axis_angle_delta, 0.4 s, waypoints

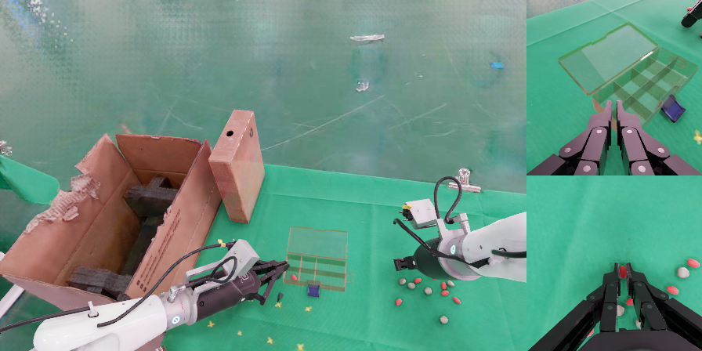R 599 -127 17, 38 14 -92, 33 -94 -1, 8. L 532 140 40, 64 -57 -52, -67 -74 0, 4. Camera 227 28 725, 62 24 -75, 22 -97 -12

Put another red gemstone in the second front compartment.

right position: -0.3 1.4 2.0; rotation: -0.27 -0.44 0.86 0.7; gripper: 0.0
left position: -0.4 0.2 -0.6; rotation: 0.60 0.80 0.06 0.8; gripper: 0.3
